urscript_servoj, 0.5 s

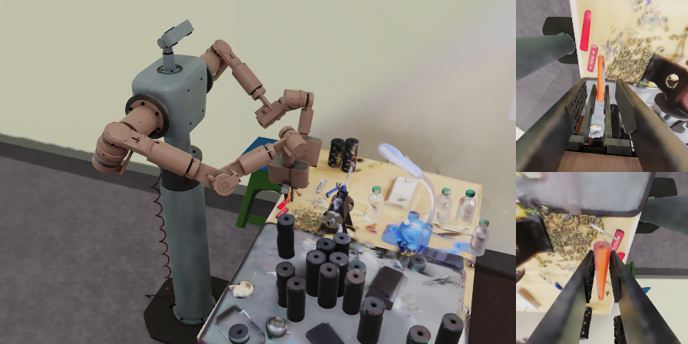R joints -30 106 51 -53 36 100 134, 454 20 119, 0 21 -98, -100 -1 0, 17. L joints -141 -105 137 -77 -43 110 -156, 459 65 166, -7 -23 -97, 100 2 -7, 35. Camera 869 -1475 1293, -28 78 -56, 94 34 0
servoj([-0.5261, 1.8465, 0.8976, -0.9249, 0.6354, 1.7501, 2.3422]) # right
rq_move(202) # right
servoj([-2.4688, -1.8408, 2.3993, -1.3485, -0.7513, 1.9280, -2.7274]) # left
rq_move(148) # left

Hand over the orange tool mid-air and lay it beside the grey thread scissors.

servoj([-0.5257, 1.8443, 0.8884, -0.9256, 0.6338, 1.7409, 2.3466]) # right
rq_move(255) # right
servoj([-2.4213, -1.8297, 2.4130, -1.3442, -0.7282, 1.8852, -2.7171]) # left
rq_move(152) # left
